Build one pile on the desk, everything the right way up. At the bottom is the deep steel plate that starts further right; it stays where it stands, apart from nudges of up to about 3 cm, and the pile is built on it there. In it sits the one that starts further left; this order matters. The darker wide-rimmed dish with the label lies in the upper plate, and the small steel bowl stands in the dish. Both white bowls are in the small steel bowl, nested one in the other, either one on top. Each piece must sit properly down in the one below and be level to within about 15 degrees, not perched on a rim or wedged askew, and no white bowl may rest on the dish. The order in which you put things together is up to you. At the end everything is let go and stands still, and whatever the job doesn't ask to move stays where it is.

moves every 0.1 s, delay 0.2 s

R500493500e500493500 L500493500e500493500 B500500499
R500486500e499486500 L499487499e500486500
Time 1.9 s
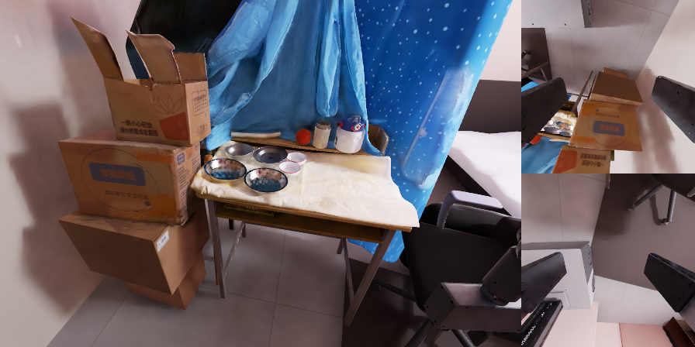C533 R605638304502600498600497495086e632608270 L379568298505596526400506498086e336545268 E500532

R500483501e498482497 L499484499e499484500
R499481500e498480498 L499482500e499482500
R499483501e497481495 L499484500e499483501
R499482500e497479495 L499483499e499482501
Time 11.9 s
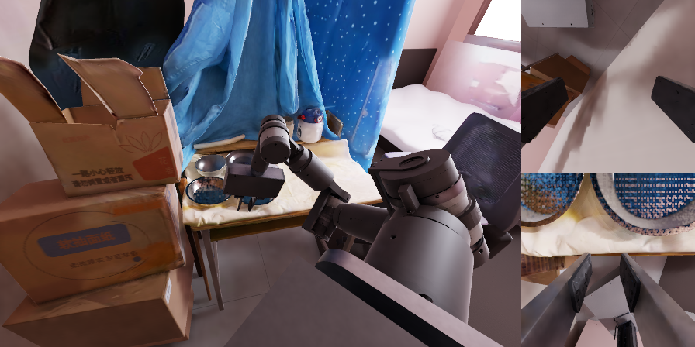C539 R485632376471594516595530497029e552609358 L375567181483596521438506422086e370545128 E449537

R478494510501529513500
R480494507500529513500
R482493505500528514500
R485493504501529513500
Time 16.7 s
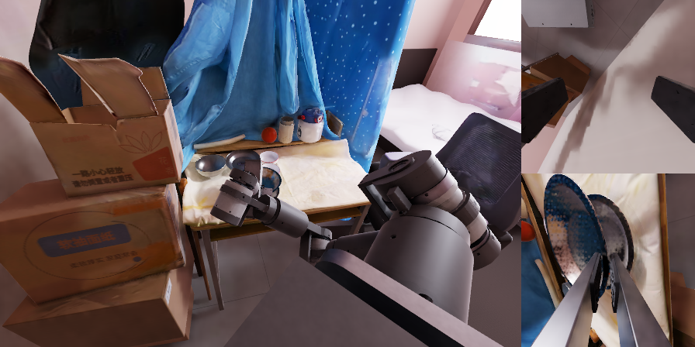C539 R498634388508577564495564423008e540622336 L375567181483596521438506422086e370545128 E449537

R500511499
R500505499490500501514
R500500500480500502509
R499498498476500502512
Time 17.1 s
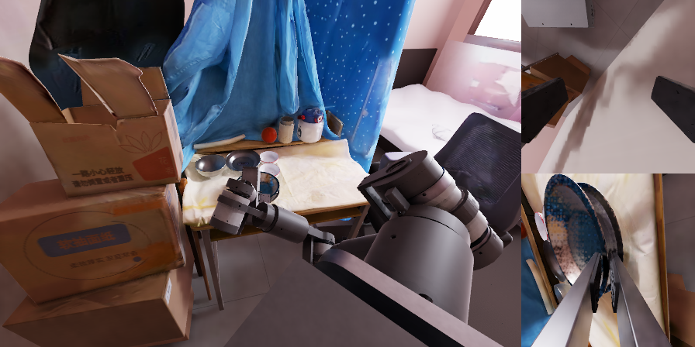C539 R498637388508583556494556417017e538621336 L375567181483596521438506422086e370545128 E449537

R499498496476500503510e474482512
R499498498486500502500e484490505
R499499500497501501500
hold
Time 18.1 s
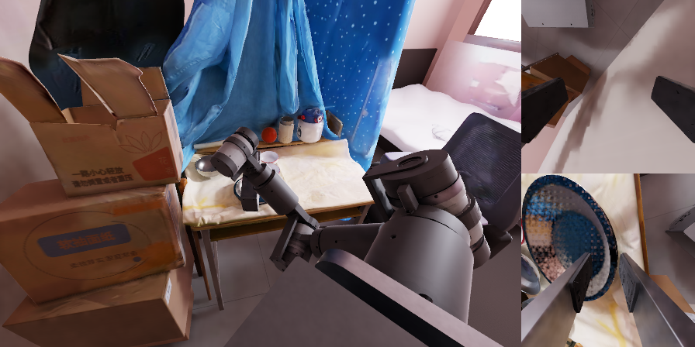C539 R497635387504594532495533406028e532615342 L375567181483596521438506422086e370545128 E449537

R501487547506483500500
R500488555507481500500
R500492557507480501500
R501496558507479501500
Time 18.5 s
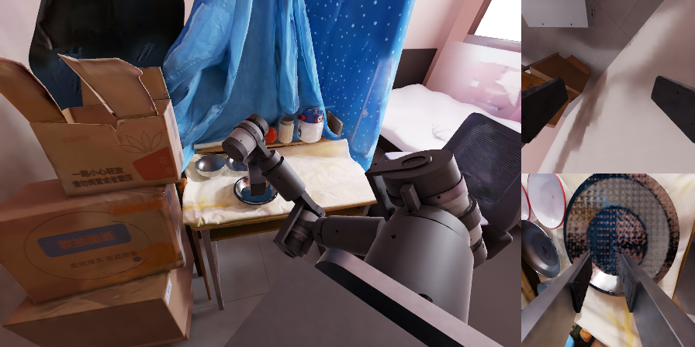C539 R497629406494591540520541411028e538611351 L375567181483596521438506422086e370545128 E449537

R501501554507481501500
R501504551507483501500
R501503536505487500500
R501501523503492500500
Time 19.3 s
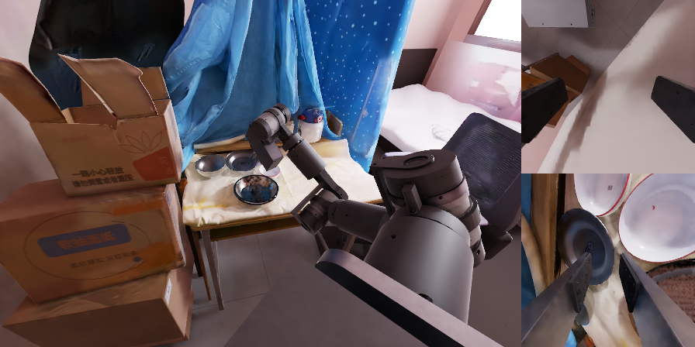C539 R497630435477586546550551430028e552607361 L375567181483596521438506422086e370545128 E449537

hold
R496505499500502500500
R492511499499504500500
R489516499499504500500
R488519500500505500500
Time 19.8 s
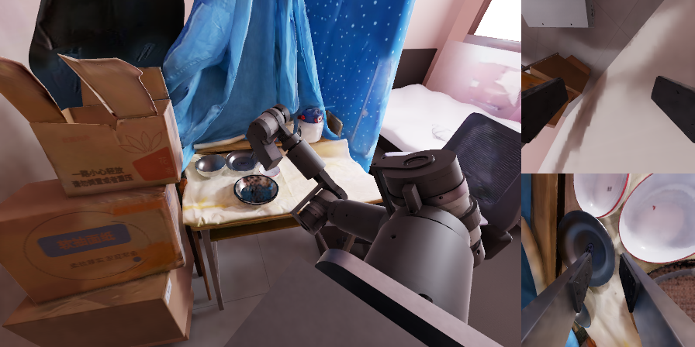C539 R496632436478586546548551428028e551607360 L375567181483596521438506422086e370545128 E449537

R491518502500504500500
R494514505
R496512506
R497511506
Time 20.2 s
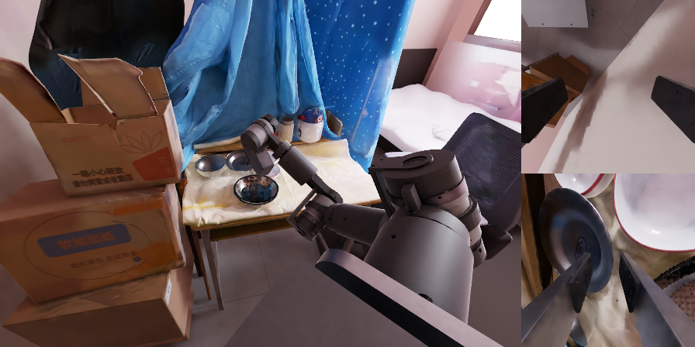C539 R492640437480586547544551426028e548608358 L375567181483596521438506422086e370545128 E449537

R498506503500500500472
R499501500500500500472
R499500500500500500488
R501500500499500500488
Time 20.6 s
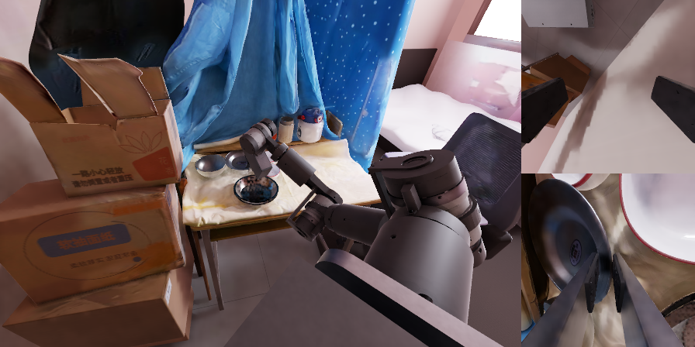C539 R491642439480586548544551426013e548608358 L375567181483596521438506422086e370545128 E449537

R500500500500500500488
hold
hold
hold
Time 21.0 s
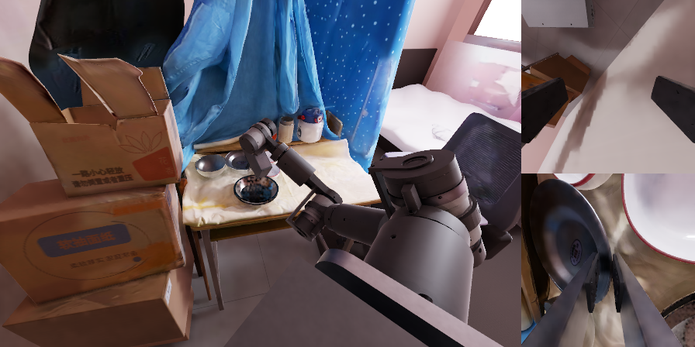C539 R491642439480585548544552426013e548609358 L375567181483596521438506422086e370545128 E449537

hold
R504494493
R508488487
R511483481
R513478477500500501491
R511469481506496507493
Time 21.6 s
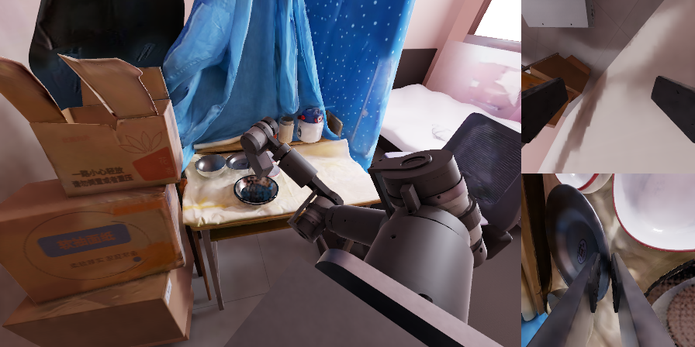C539 R494636432479585548544552427007e551611356 L375567181483596521438506422086e371545128 E449537

R509463484511493511495
R512470479512487513500
R515480476511482514500
R520498468507477512500
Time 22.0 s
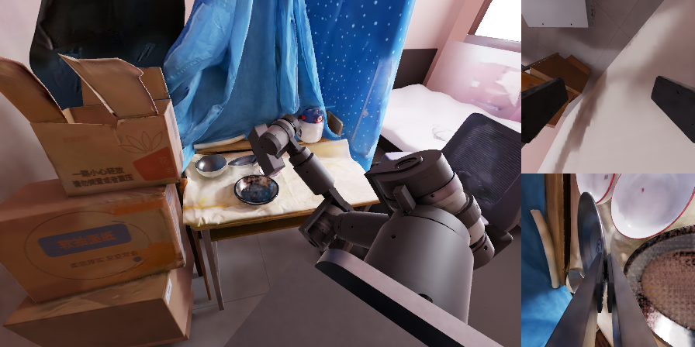C539 R498623423458572555544569442002e565617349 L375567180483596521438506422086e371545128 E449537

R524513463503474511499
R521512463502474511499
R522514465502476510499
R515510473501483507499
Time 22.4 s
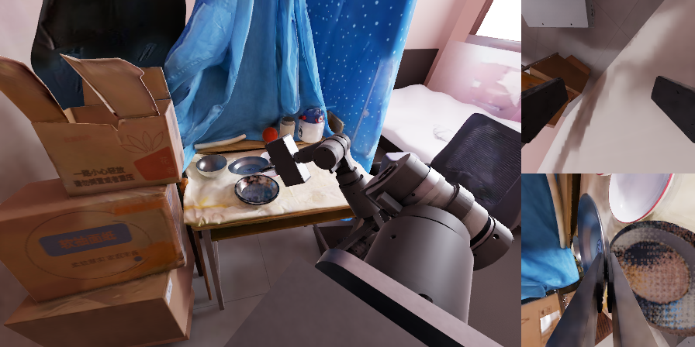C539 R506625409431561540549579464002e583623337 L375567181483596521438506422086e370545128 E449537

R511506484500490505499
R505503492501495502499
hold
hold
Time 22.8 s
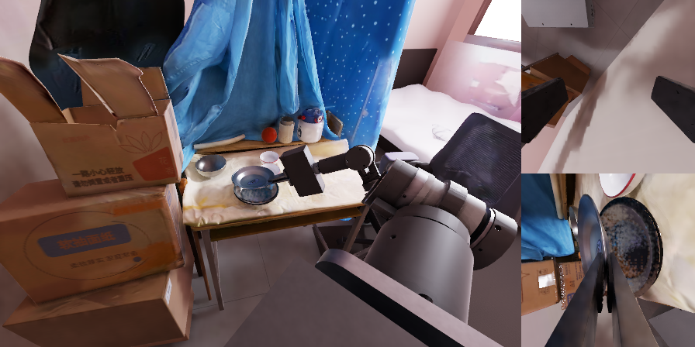C539 R512628402421554528548584475002e593624328 L375567181483596521438506422086e370545128 E449537

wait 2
R503503496
R507507491501501499499
R507509491502502498499
R505510493
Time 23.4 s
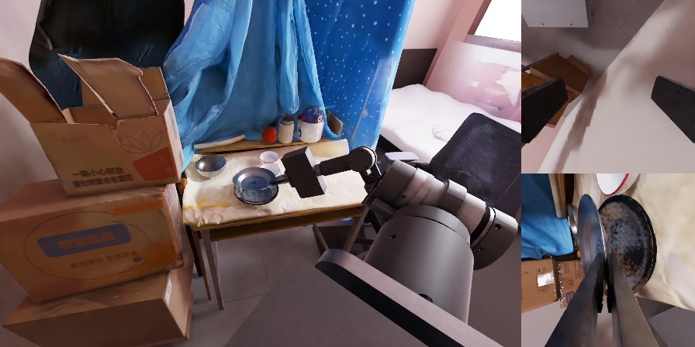C539 R513629399421555529549584475002e594625325 L375567181483596521438506422086e370545128 E449537

R503511497
R501511499
R500503500496501489514
R500494500492501479513
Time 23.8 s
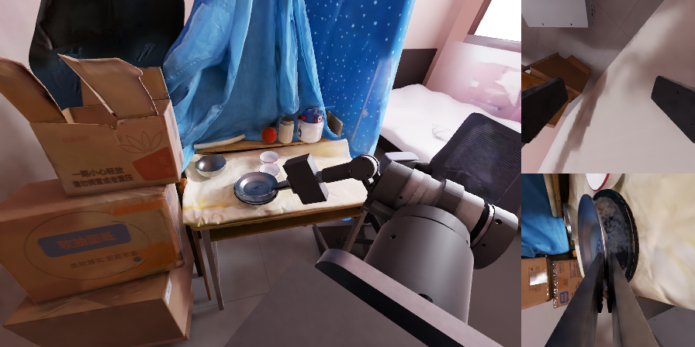C539 R514634397424558529552581473006e594623328 L375567181483596521438506422086e370545128 E449537

R503494502492500473508
R504498501490499469500
R506500501491499470500e475456566
R506499502492499474500
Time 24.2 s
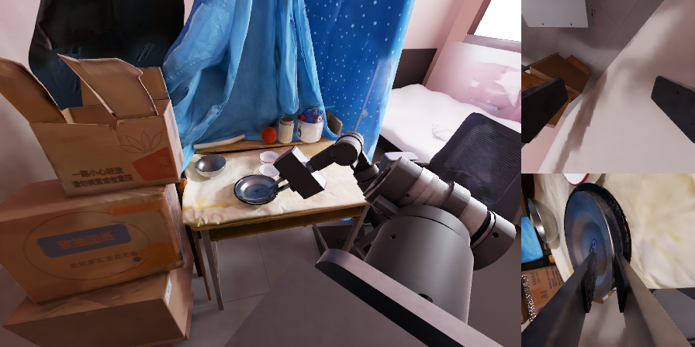C539 R515634397454587517579549463018e589613348 L375567181483596521438506422086e371545128 E449537

R504497503496500486500
R500496502
hold
hold
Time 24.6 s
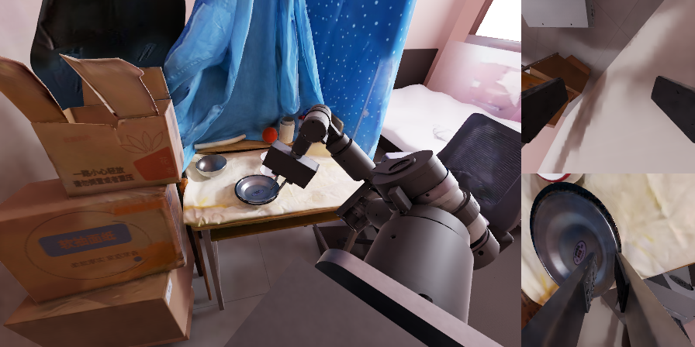C539 R515634397470595511586532461018e582604361 L375567180483596521438506422086e371545128 E449537

hold
R498494502
R496488504500499501500
R482490515501499503514
R469495524502500503514
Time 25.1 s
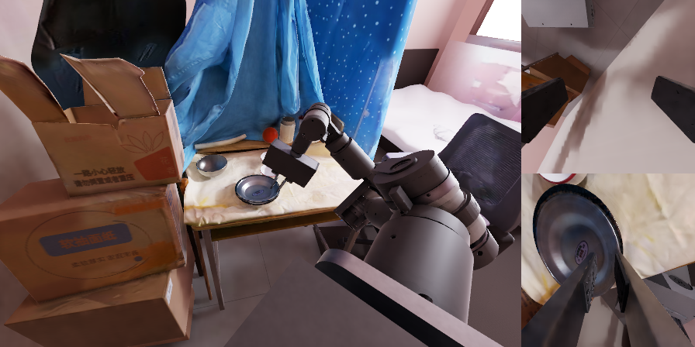C539 R515631398470595512586532461018e579603362 L375567181483596521438506422086e370545128 E449537

R458495531503499504500
R451494536503499506500
R448494538503499507500
R447494538504498508500
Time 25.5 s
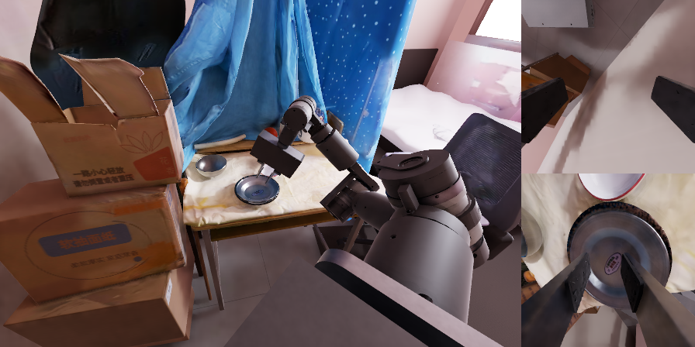C539 R499630411464592514584539463032e569599367 L375567180483596521438506422086e370545128 E449537

R451494535504498509500
R455495533504499510500
R467496524504499507500
R479498516502499504500
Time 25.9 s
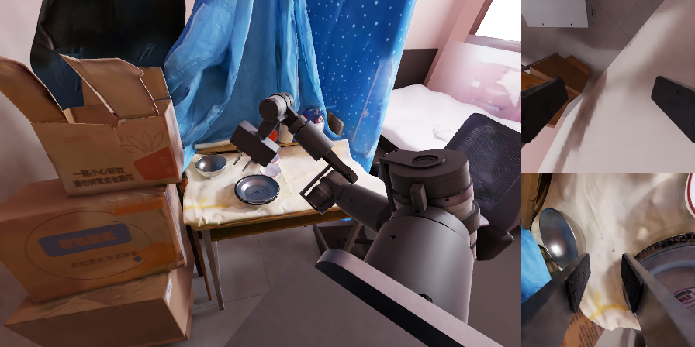C539 R478628427452586518579552467032e557595369 L375567180483596521438506422086e371545128 E449537

R489498507
R497498501
hold
hold
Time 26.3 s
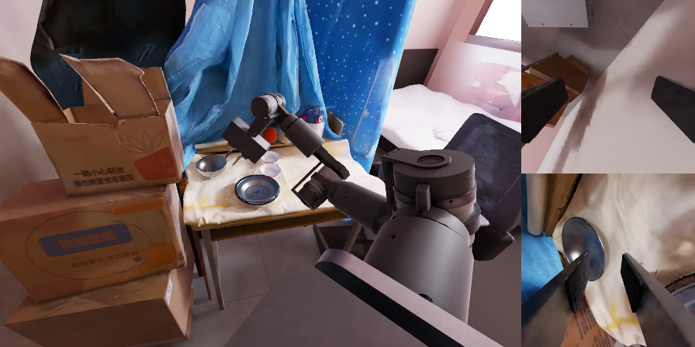C539 R472628432448583520577555469032e552594370 L375567180483596521438506422086e371545128 E449537

R496506498500500501500
R492512497
R490515497500500502500
R490515498
R491515500
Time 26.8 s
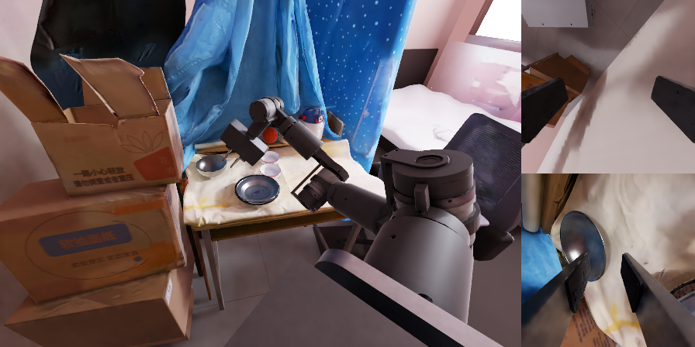C539 R469631431447582520576557470032e551595369 L375567180483596521438506422086e371545128 E449537

R491513502
R492511503
R493510502
R496506501500500500468
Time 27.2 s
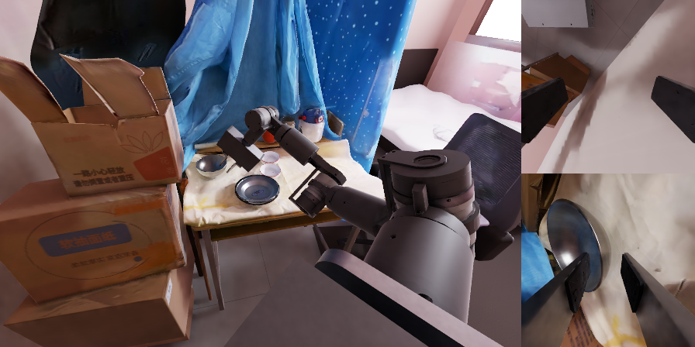C539 R465638431446582520576557469032e549597367 L375567180483596521438506422086e371545128 E449537

R498501501500500500468
R500500500500500500490
hold
hold
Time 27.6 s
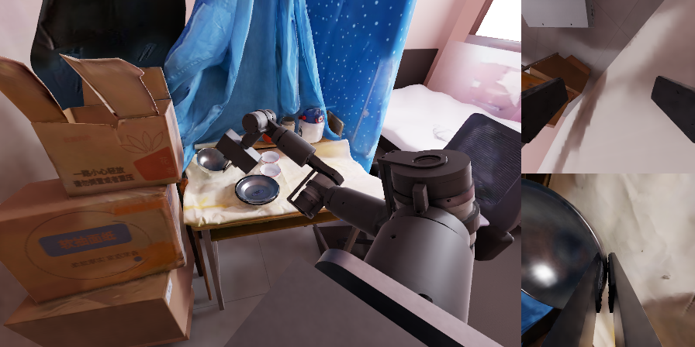C539 R465639431446582520576557469004e548597367 L375567180483596521438506422086e371545128 E449537

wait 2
R506495496499501497497
R513490492497501495497
R526481485494502490497
R535473478492504485497
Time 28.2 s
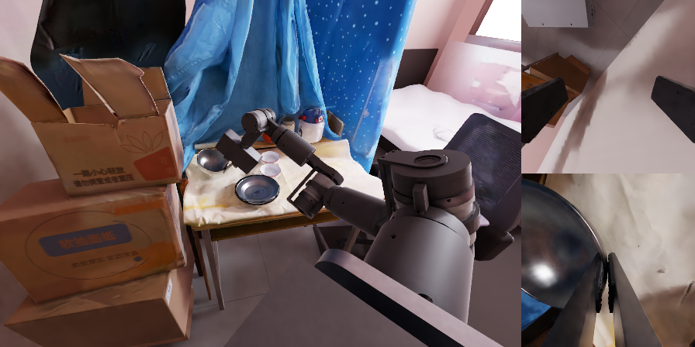C539 R467638429450584518578553468004e548595368 L375567180483596521438506422086e371545128 E449537

R543474473492504484497
R548478470491504485497
R551486469492505488497
R553492468493505490497
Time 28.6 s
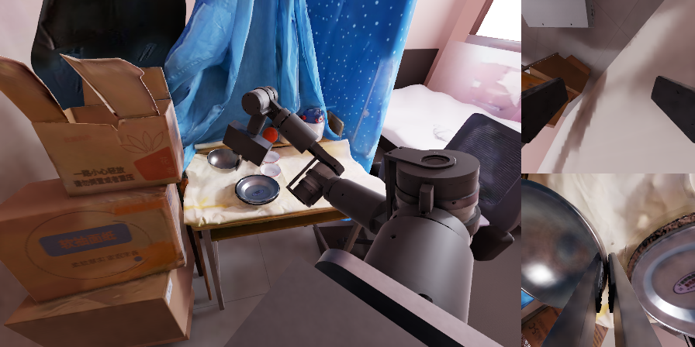C539 R485627418471595509585529457004e550590371 L375567180483596521438506422086e371545128 E449537

R551496468494504491497
R547497470494505493497
R535499478496504495497
R523499486498502496497
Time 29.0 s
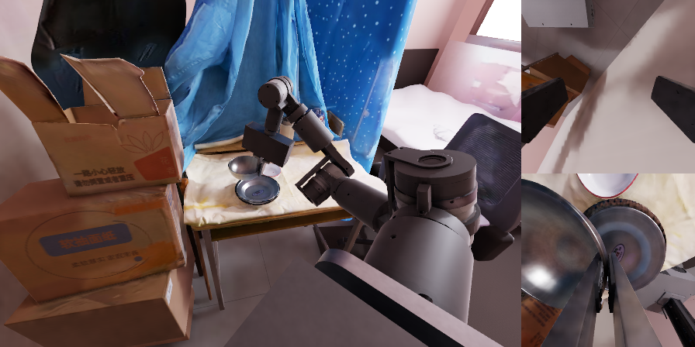C539 R506624404484599501584514448004e556592371 L375567180483596521438506422086e370545128 E449537

R511500494
R502500499
hold
hold
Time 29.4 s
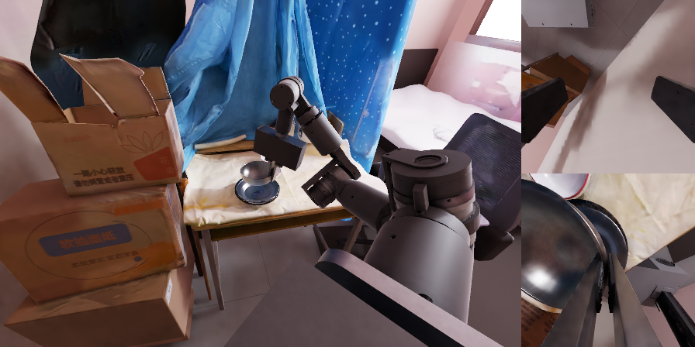C539 R512624400488599499583510446004e560594370 L375567180483596521438506422086e371545128 E449537

R501504493500499501497
R502508486500498502497
R502515488
R501519492
R501518496
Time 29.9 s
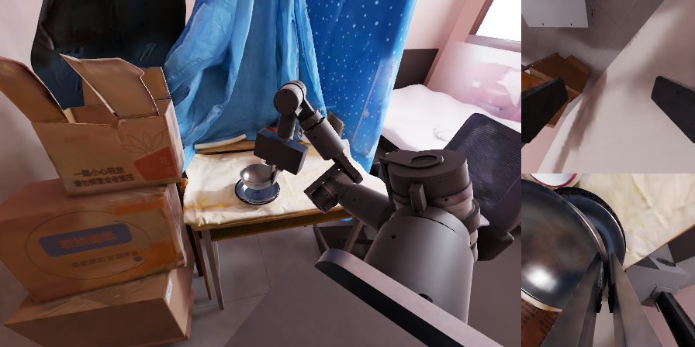C539 R513628396486599499584511448004e562597369 L375567180483596521438506422086e371545128 E449537

R500514499e511504497
R500507500500500501514e508500499
R501501500500500500513
hold
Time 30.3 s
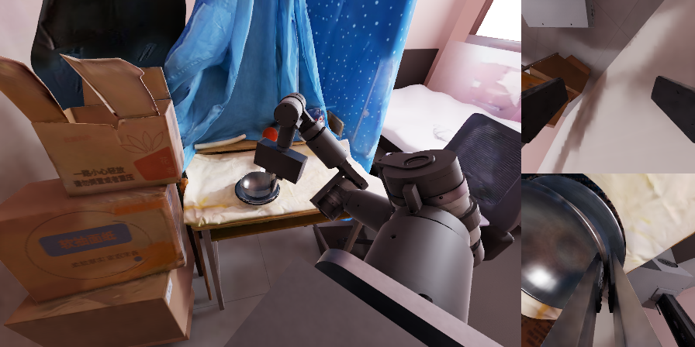C539 R513633395486599499584512447012e566600367 L375567180483596521438506422086e371545128 E449537

hold
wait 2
R502492500
R503484500
R504484510501501501510
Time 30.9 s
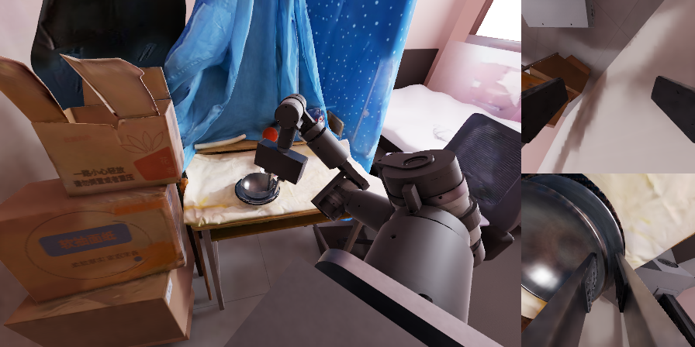C539 R513631395486599499584511447017e566599367 L375567180483596521438506422086e371545128 E449537

R506486518503503502509
R509493533505506502500
R511499546506508503500
R512500548506509503500
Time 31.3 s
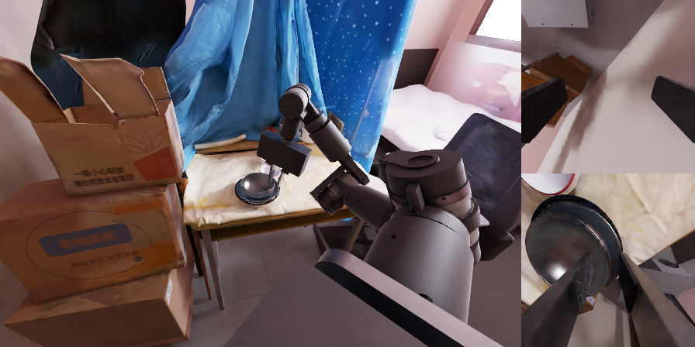C539 R515627403484599503582515444026e567596369 L375567180483596521438506422086e371545128 E449537

R512500547506509503500
R509500534505506502500
R505500522503504501500
R502499511
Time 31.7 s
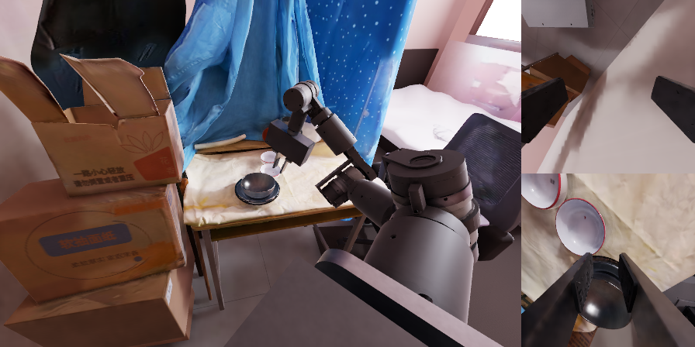C539 R521627423481597514573524436026e570593371 L375567180483596521438506422086e371545128 E449537

R500499502
hold
hold
R501507501
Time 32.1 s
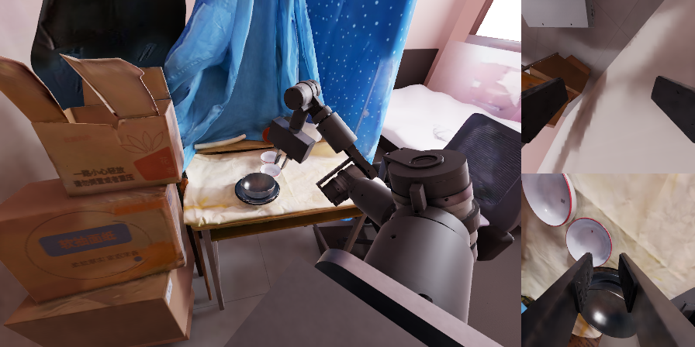C539 R521627424480597515573525436026e571593371 L375567180483596521438506422086e371545128 E449537

R501514502
R501521503501500499500
R501525504
R500522503
R499516502
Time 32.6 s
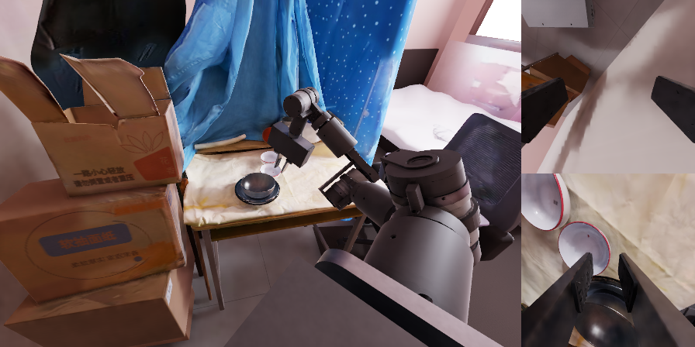C539 R522635426481597517573525436026e572595369 L375567180483596521438506422086e371545128 E449537

R498513502
R497513502
R498507500500500500474
R500502499500500500474
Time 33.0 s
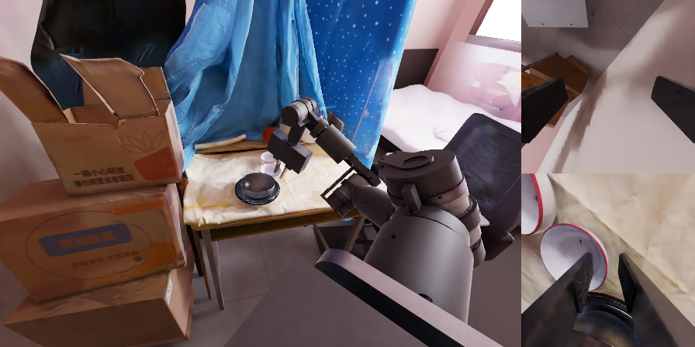C539 R521642427481597516573525436016e573597368 L375567180483596521438506422086e371545128 E449537

R500500500
hold
hold
hold
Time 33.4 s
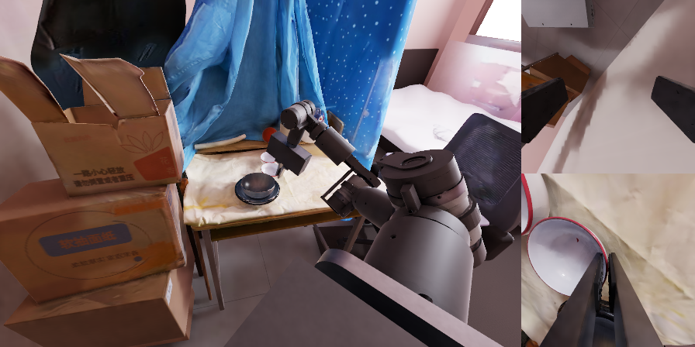C539 R521642427482597516573525436005e573597368 L375567180483596521438506422086e370545128 E449537

R503492499499500499496
R506483498
R499466492497502497497
R492452485495503495496
R482451472496505496497
R476458460496508496497
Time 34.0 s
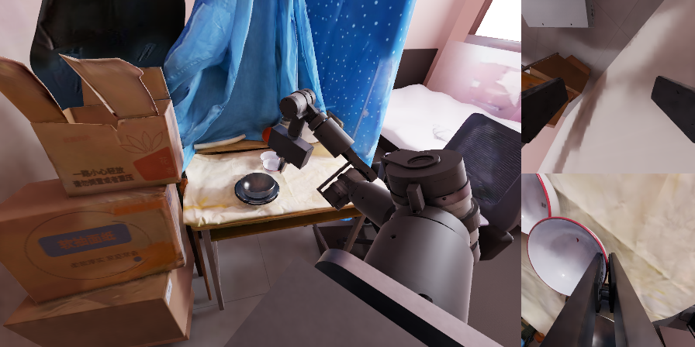C539 R521629424487598512572518433005e567593371 L375567181483596521438506422086e370545128 E449537

R472476454496507496496
R470493451496506497497
R478502463497504498496
R486504477498502499497
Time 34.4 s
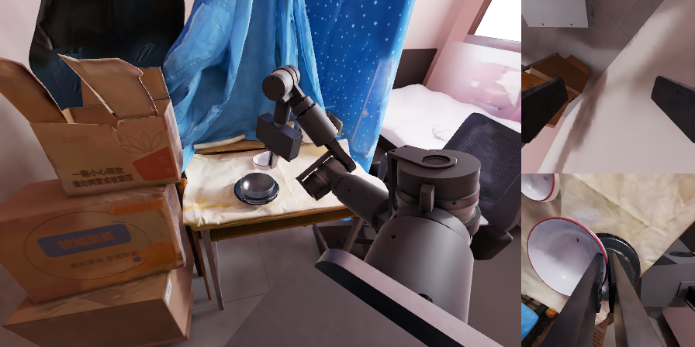C539 R508618403493600507563509423005e553589372 L375567180483596521438506422086e371545128 E449537

R493503488
R498501497
hold
hold
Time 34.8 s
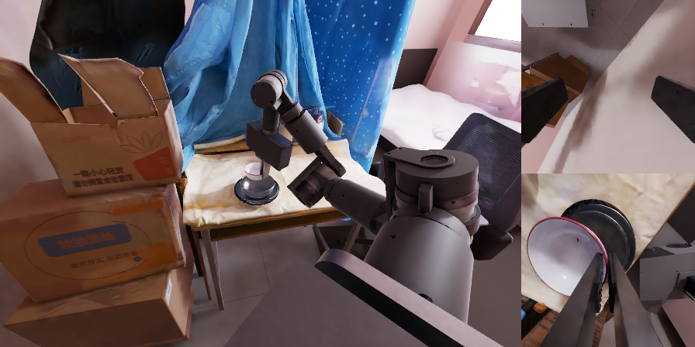C539 R505619398494600505562507422005e550592370 L375567180483596521438506422086e371545128 E449537

hold
R501508495501500500497
R502516491
R502525493
R501530497501500499497
R501524499
